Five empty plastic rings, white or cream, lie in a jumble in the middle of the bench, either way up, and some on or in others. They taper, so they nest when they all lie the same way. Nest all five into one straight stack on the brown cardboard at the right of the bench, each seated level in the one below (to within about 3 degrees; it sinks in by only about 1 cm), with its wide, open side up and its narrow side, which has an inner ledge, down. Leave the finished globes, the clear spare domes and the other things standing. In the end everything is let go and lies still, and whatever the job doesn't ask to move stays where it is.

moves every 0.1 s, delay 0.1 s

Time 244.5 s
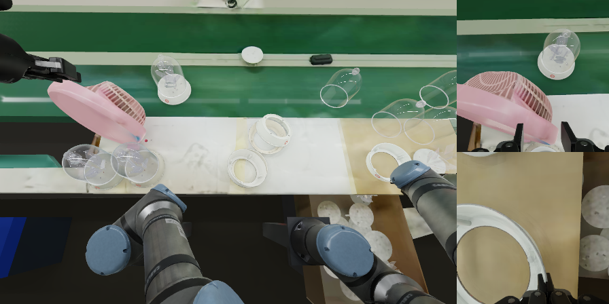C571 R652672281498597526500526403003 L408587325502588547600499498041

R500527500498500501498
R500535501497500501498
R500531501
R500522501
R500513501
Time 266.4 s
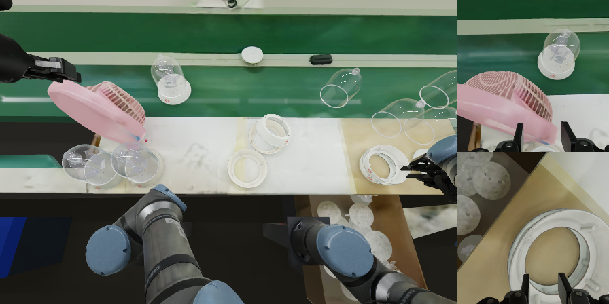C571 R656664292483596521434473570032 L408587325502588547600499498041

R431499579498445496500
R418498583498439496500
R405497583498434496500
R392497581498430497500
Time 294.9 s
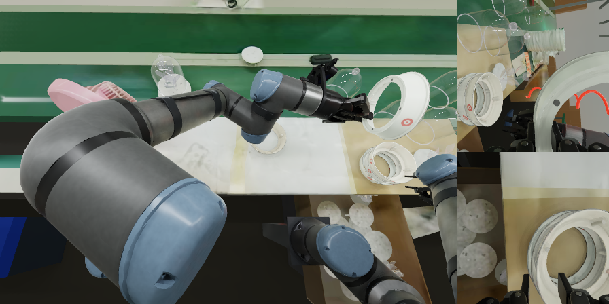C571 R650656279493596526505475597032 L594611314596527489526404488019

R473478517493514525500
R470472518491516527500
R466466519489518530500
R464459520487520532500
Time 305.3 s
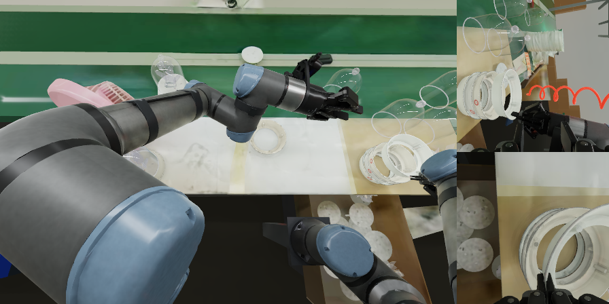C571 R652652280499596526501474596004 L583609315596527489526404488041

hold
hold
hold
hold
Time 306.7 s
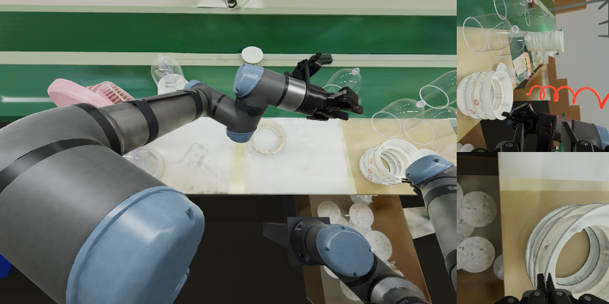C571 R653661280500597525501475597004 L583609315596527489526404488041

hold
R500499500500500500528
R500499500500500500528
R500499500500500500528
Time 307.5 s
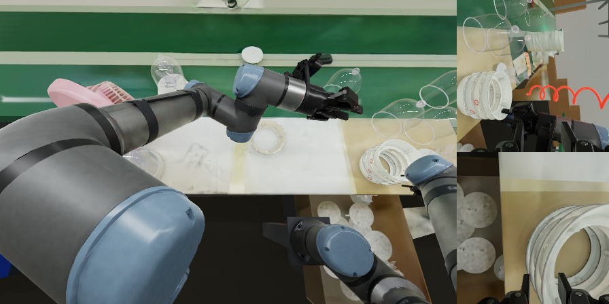C571 R652661280499597525501475597032 L583609315596527489526404488041

R501480495
R501479495
R500478495
R500478494
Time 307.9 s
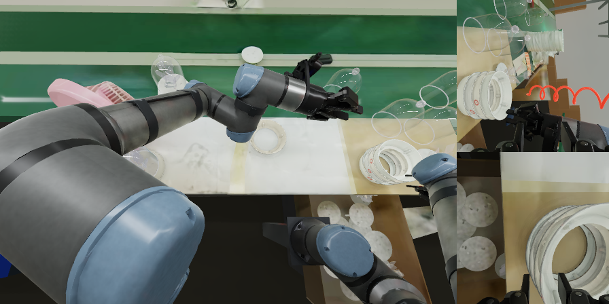C571 R653656279499597525501475597032 L583609315596527489526404488041

R500477494
R500483495
R501488497
R501493498
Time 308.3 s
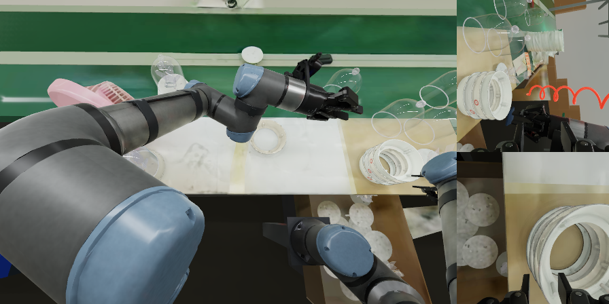C571 R652651278499597525501475597032 L583609315596527489526404488041

R501497499
hold
hold
hold
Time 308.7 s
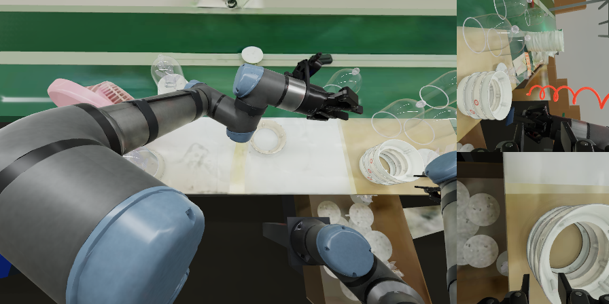C571 R653650277499597525501475597032 L583609315596527489526404488041

hold
L496498505501499501500
L484491517502496502500
L465482535504493503500
L441472553505488505500
L416463568507484506500
L392457575509481508500
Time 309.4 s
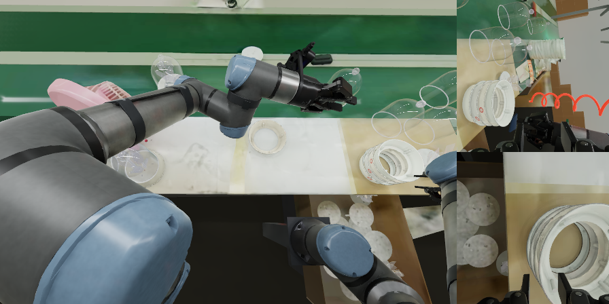C571 R653650277499597525501475597032 L574604325595530496529405487041

L410465559507484507500
L396465555508483509500
L385466548508482510500
L406474536506485508500
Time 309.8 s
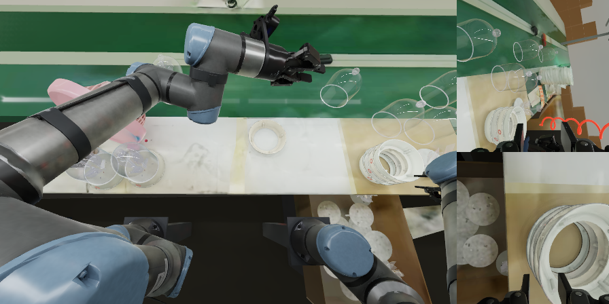C571 R653650277500597525501475597032 L550594340592536513538409485041

L394474530506484509500
L388477521506483510500
L381479513506482511500
L383483504505482512500
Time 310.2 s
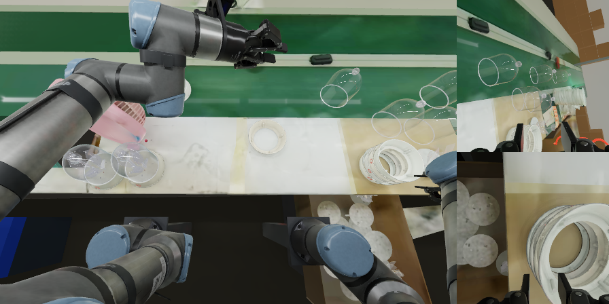C571 R653650277499597525501475597032 L524587348587542527547413486041

L394488496504484511500
L413493491503487510500
L436497491502490507500
L459499493501494505500
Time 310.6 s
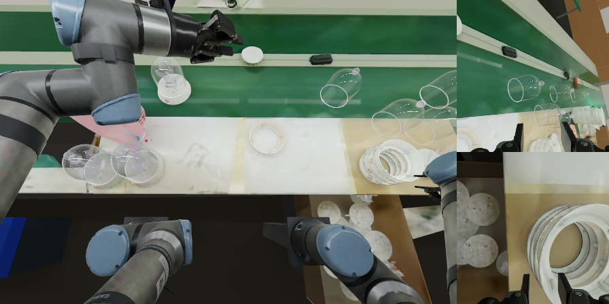C571 R653650277499597525501475597032 L499584347578548540556418489041

L477501495500496503500
L488501497
L494501499
L497501499
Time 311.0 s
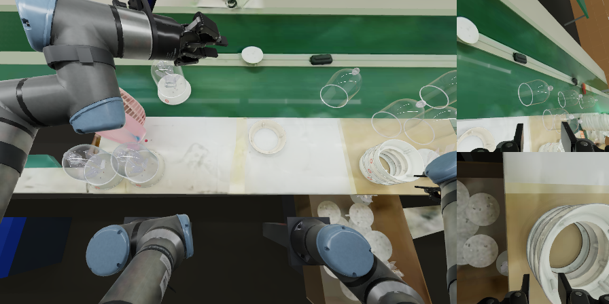C571 R653650277499597525501475597032 L494584346576550542558419491041

hold
hold
hold
hold
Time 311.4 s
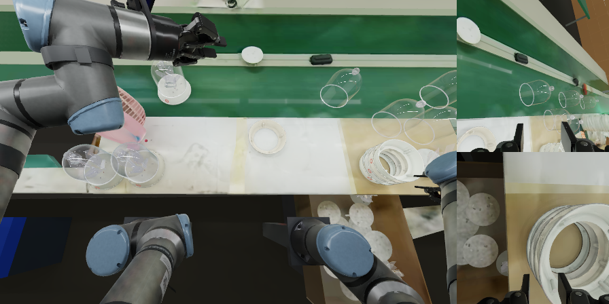C571 R653650277499597525501475597032 L493584346575550542558419491041

hold
R499500504500498500500
R495500513499491500500
R489500528499482500500
R481500547498470499500
R470501565498458499500
R458502582498447499500
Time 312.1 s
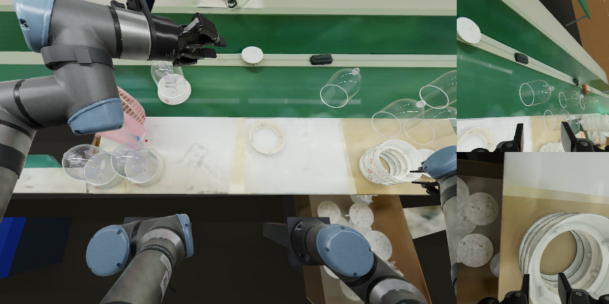C571 R650651285496597523484476596032 L493584346575550542558419491041

R443504595498437499500
R428506603498429499500
R439505581499443499500
R426507583499439499500
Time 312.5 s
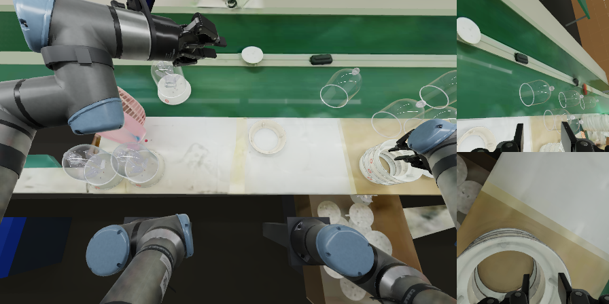C571 R637652307486598516438478576032 L493584346576550542558419491041

R413509582500435500500
R394511586500427501500
R412509567500441501500
R400511564500438501500
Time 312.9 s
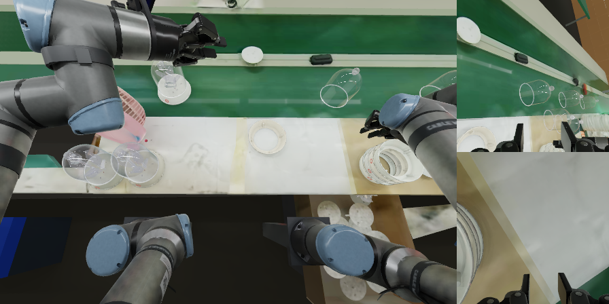C571 R619653324480598508411479541032 L493584346576550542558419491041

R392512557500437502500
R380514553500433503500
R403512539500447503500
R401513532500448503500
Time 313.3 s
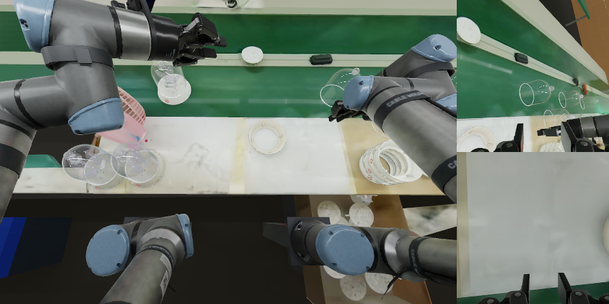C571 R595656339478597497403477491032 L493584346576550542558419491041

R404513524500451503500
R406513519500453503500
R415511514500459503500
R434509509500468503500
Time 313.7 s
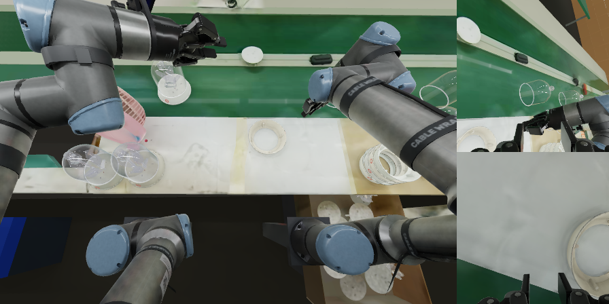C571 R569660346479597486418475448032 L493584346576550542558419491041

R456506505500479502500
R474503503500488501500
R486502502500494501500
R493501501500497500500
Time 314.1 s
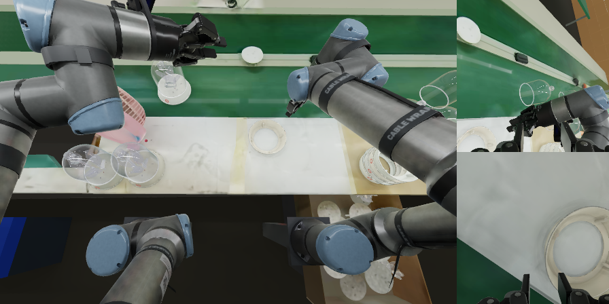C571 R559661347480597483428474435032 L493584346576550542558419491041

R496500501
R498500501
hold
hold
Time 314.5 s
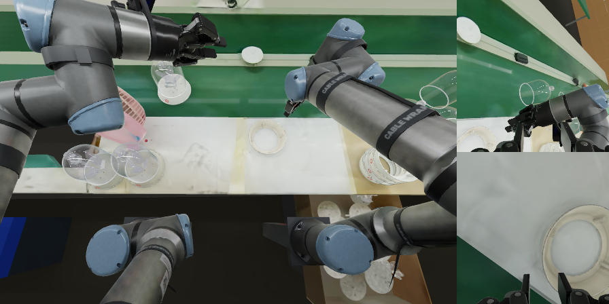C571 R558661347480597483429474434032 L493584346576550542558419491041

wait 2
R497514498
R490543493
R483571485499500501500
R482577482
R486562484
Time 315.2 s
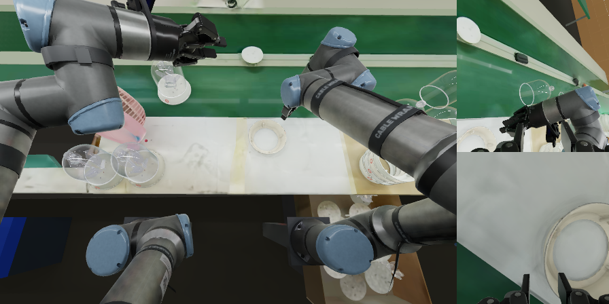C571 R555672346480596482429474434032 L493584346576550542558419491041

R491541488
R495523492
R497511495
R499504498
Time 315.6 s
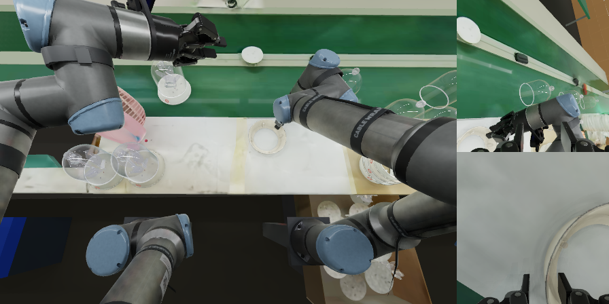C571 R553682343480596482430473434032 L493584346576550542558419491041

R500500499
R500497501
R501496501
R501496502
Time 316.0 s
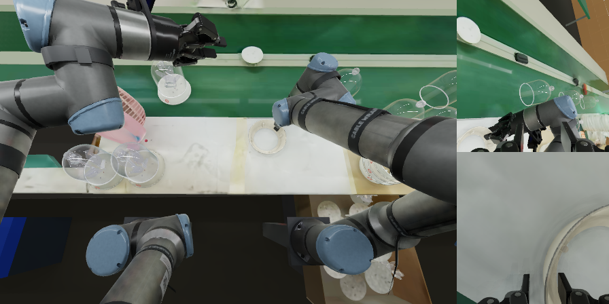C571 R553683342480596482429473435032 L493584346576550542558419491041

R501496502
R500496502
R500497501
hold
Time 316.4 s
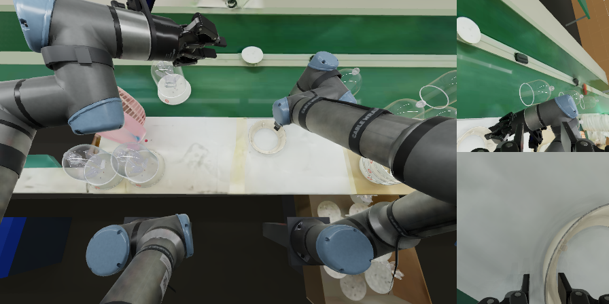C571 R553682342480596482429473435032 L493584346576550542558419491041

hold
hold
hold
R500501500500500500469
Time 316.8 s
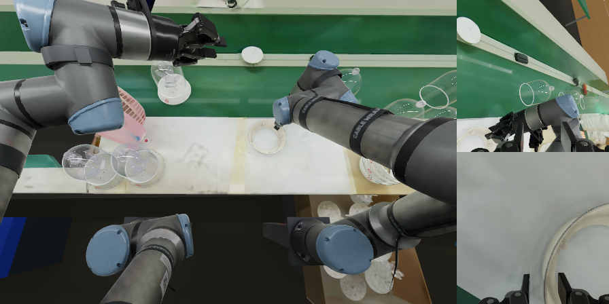C571 R553682343480596482429473435032 L493584346576550542558419491041

R500501500500500500469
R500501500500500500469
hold
R500501499500500500482
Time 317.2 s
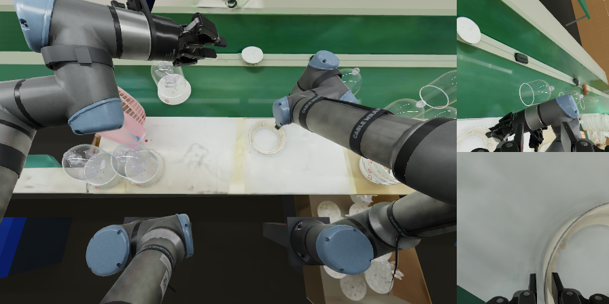C571 R553682343480596482429473435012 L493584346576550542558419491041

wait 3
R500493500
R500477500
R500469499
R500471501
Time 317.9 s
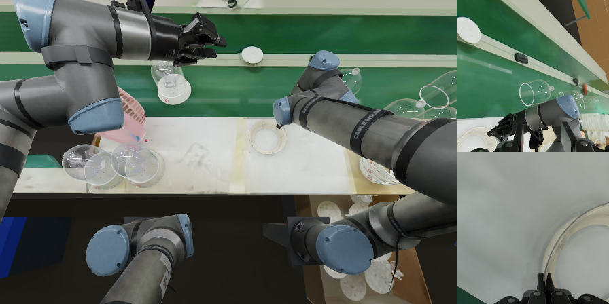C571 R553680342480596482429473435004 L493584346576550542558419491041

R500478500
R500487500
R500493501
R500496501
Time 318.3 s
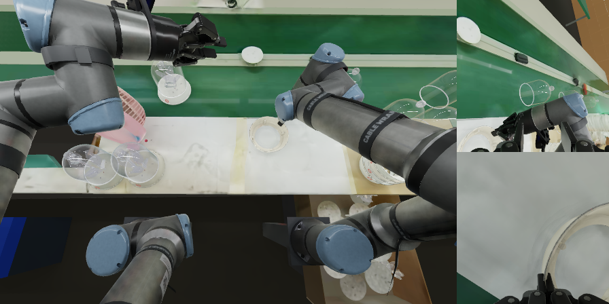C571 R553675342480596482429473435004 L493584346576550542558419491041

R500497501
R500498501
hold
hold
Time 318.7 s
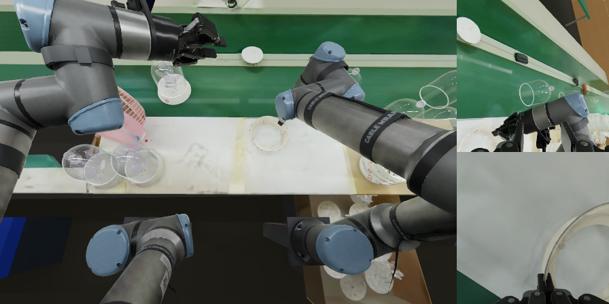C571 R553674342480596482429473435004 L493584346576550542558419491041

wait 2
R502499500500501500497
R509497500500505499497
R520493500500512498497
R534488499500520497497
R549484497500528497497
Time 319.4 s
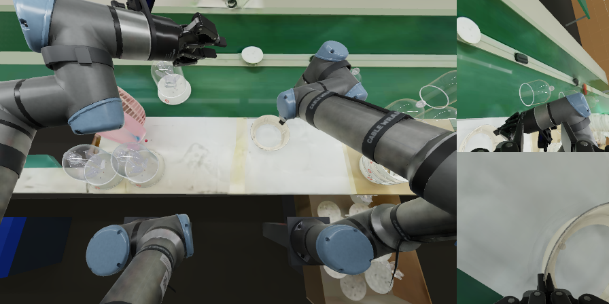C571 R556673343480596483426474439004 L493584346576550542558419491041

R563479494500536496497
R575475490501543496497
R586472484501550495497
R594469477501556495497
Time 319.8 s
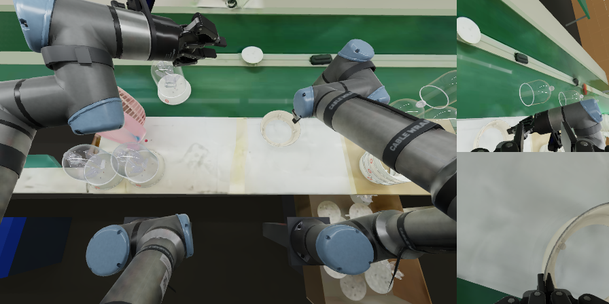C571 R571668342479597490410477464004 L493584346576550542558419491041

R600468470501562495497
R604467462501566496497
R605467453501570497497
R604468444501572498497
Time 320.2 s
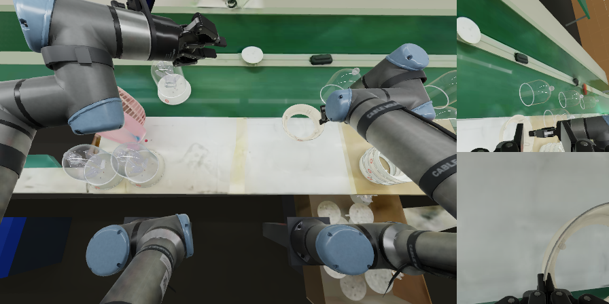C571 R595659335481598502403480513004 L493584346576550542558419491041

R601469436501573498497
R596471429502573499497
R589473424502573500497
R581475421503571500497
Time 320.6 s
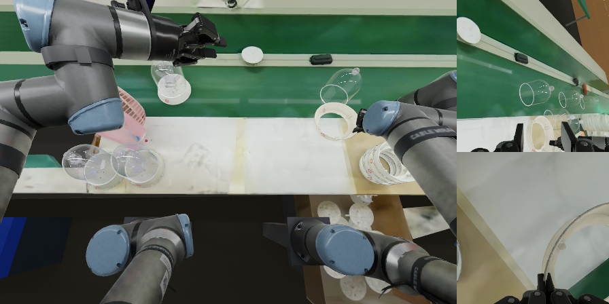C571 R617653322486598513423481561004 L493584346576550542558419491041

R572478420503569501497
R563480420504565501497
R554483423504561501497
R545486428505556501497
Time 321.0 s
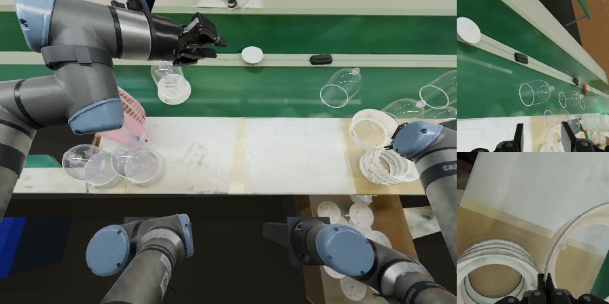C571 R635647303496598521468479592004 L493584346576550542558419491041

R536488435504549501497
R528491443504542501497
R521493454503533501497
R514496466503524501497
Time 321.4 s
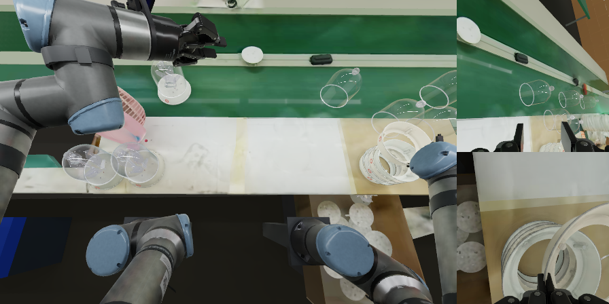C571 R646643286506597525513475596004 L493584346576550542558419491041

R509498478502515501497
R505500487501509501497
R502501493500505500497
R501501497
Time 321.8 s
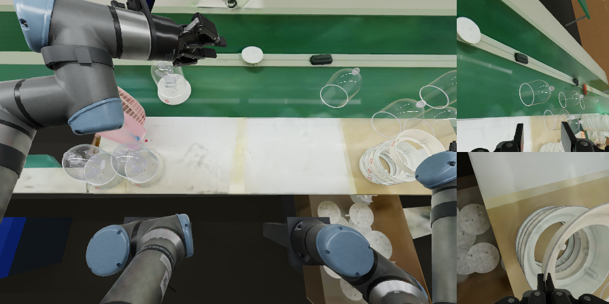C571 R648642281508596525525473593004 L493584346576550542558419491041

hold
hold
R500514501
R500538501501500501497
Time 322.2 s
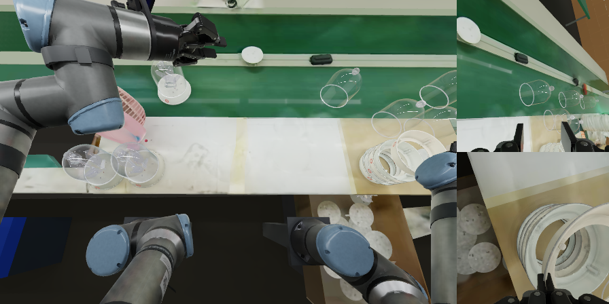C571 R648642280509596525526474593004 L493584346576550542558419491041

R500549501
R500544501
R499531500
R499518500
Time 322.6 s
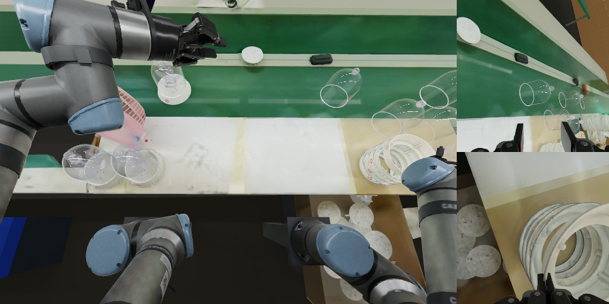C571 R648653281508596526526473593004 L493584346576550542558419491041

R499509500
R500504500
hold
hold
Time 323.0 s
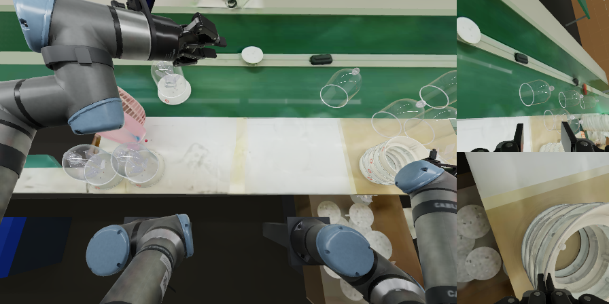C571 R648655280508596526526473593004 L493584346576550542558419491041

hold
R500499501500500500540
R500499501500500500540
R500499500500500500540
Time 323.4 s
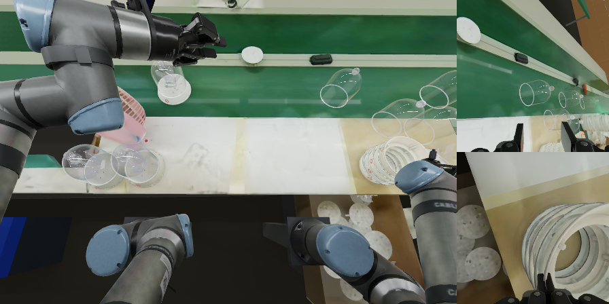C571 R648655280508596526526473593004 L493584346576550542558419491041

R500499500500500500540
R500499500500500500533
R500499500500500500518
R500499500500500500505
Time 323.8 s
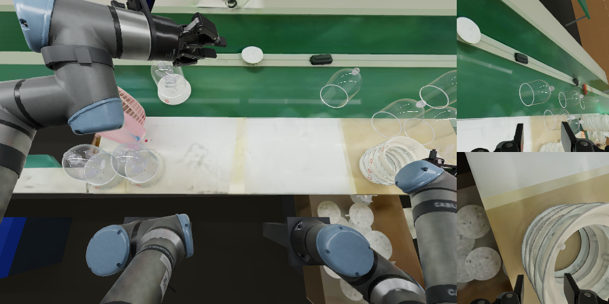C571 R648655280508596526526473593044 L493584346576550542558419491041

R500500500500500500505
R500493499
R500476496
R499453491
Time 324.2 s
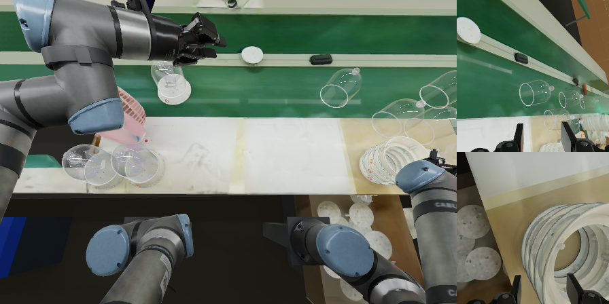C571 R648654280508596526526473593049 L493584346576550542558419491041

R497433484
R494424479
R492432478
R493451483
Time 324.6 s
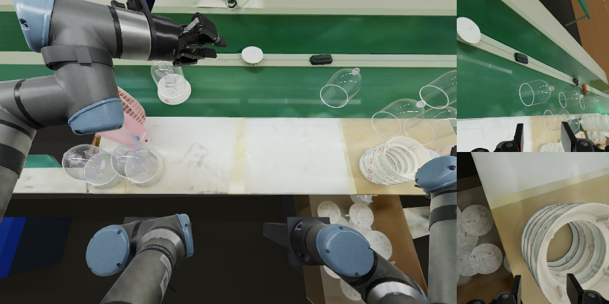C571 R647638277508596526526473593049 L493584346576550542558419491041

R495469488
R497484493
R499492496
R499497498
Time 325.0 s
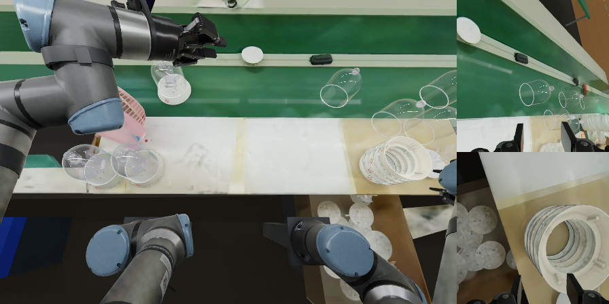C571 R646631274508596526526473593049 L493584346576550542558419491041

hold
hold
hold
hold
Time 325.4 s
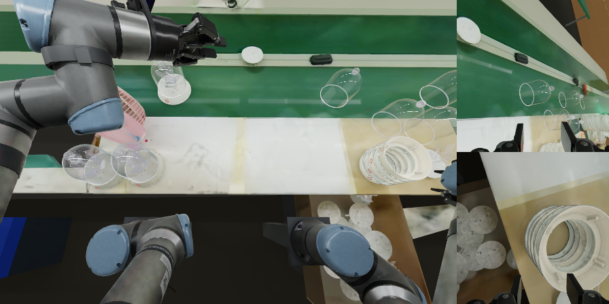C571 R646631274508596526526473593049 L493584346576550542558419491041

hold
hold
hold
hold
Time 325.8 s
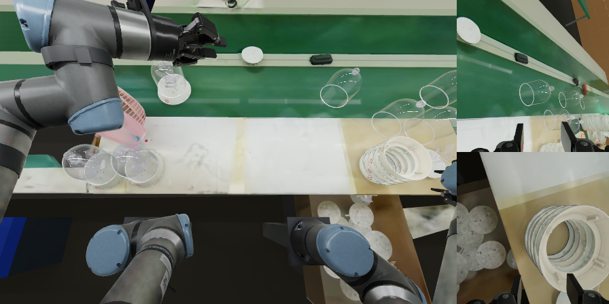C571 R646631274508596526526473593049 L493584346576550542558419491041

hold
hold
hold
hold
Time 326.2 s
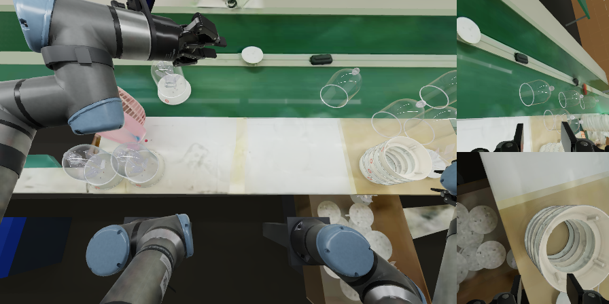C571 R646631274508596526526473593049 L493584346576550542558419491041

hold
hold
